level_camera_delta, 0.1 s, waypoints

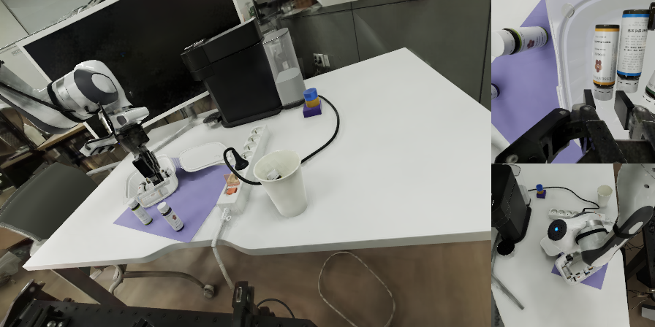R -391 311 551, 9 95 -31, -29 33 90, 28. Camera 357, -21 52 83, 93 38 0

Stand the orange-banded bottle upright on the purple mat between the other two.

R505522500502497501499
